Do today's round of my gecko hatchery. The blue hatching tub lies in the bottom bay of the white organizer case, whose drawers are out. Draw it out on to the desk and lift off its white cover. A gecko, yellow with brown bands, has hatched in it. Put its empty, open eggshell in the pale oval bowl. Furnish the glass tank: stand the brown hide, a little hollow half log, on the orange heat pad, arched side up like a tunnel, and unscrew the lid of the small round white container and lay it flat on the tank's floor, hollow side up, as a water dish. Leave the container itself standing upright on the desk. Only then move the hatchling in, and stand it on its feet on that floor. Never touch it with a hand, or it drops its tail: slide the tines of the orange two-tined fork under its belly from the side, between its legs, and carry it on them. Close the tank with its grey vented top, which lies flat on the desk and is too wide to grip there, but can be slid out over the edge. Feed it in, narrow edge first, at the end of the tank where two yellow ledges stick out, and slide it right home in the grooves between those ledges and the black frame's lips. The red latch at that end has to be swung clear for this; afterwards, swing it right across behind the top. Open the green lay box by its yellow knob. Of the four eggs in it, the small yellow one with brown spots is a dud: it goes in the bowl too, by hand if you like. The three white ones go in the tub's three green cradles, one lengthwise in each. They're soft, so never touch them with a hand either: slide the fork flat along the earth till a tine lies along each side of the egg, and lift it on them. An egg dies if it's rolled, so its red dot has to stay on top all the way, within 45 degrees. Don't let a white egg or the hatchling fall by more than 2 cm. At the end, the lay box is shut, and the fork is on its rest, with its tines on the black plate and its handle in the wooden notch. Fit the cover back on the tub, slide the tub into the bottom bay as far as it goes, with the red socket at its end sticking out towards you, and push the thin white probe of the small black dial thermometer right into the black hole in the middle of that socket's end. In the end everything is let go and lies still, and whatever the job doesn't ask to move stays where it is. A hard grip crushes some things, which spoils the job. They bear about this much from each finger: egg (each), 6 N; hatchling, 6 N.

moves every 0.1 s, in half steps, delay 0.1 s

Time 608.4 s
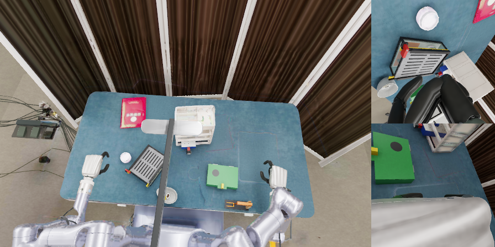C563 R602781331449563558530449581036e600721279 L408780339561571536502453588032e374712252

R514500491504494490500
R512498493504494490500
R510500492504492492500e517500471
R508500492504492492500e518498467
R508500494
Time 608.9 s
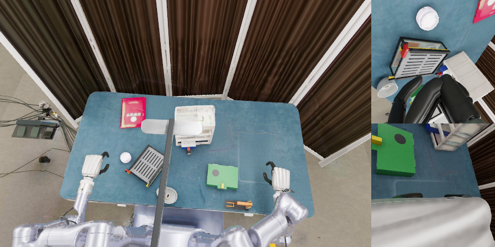C563 R605780329451565558520444580036e603721275 L408780339561571536502453588032e374712252

hold
hold
hold
hold
hold
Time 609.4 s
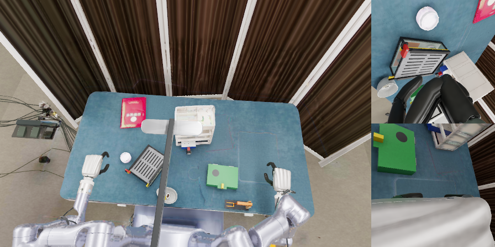C563 R605780328451565557519444580036e604721273 L408780339561571536502453588032e374712252

hold
hold
hold
hold
hold
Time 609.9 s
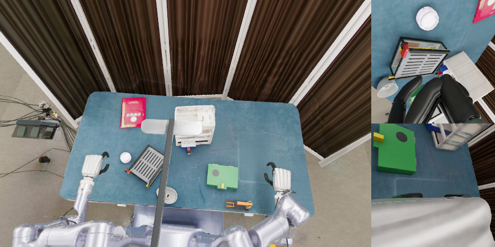C563 R606780328451565557519444581036e604721273 L408780339561571536502453588032e374712252

hold
hold
hold
hold
hold
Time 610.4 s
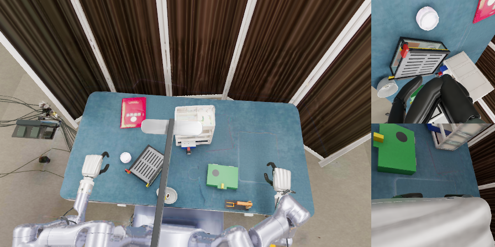C563 R606780328451565557519444581036e604721273 L408780339561571536502453588032e374712252

done
